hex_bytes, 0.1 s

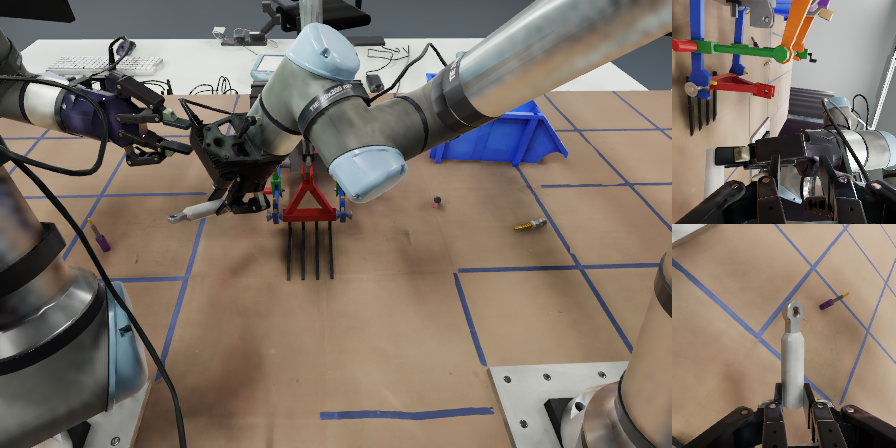R -183 419 474, -57 81 10, -56 -48 67, 21. L -226 321 513, 97 18 -14, 19 -98 10, 37. Camera 562, 1 70 71, 100 -1 0

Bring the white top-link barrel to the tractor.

79F88C76C772826774FFF8008017FB80C7F87FD92F
